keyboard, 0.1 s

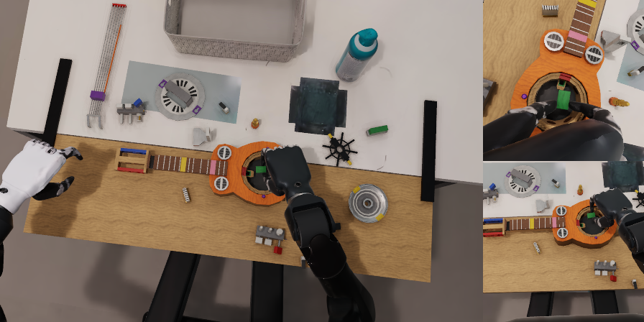R 52 935 175, -40 91 8, -18 -16 97, 13, tips -16 97 166, -15 138 176, -33 104 137, -39 104 115, -53 104 115. L -345 864 159, 52 85 -3, 46 -25 85, 41, tips 42 103 149, 42 168 146, 50 116 106, 63 116 91, 86 113 82. Camera 1038, 0 98 20, 100 0 0

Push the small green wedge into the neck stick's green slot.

R> f2 w1 x13 L> z4
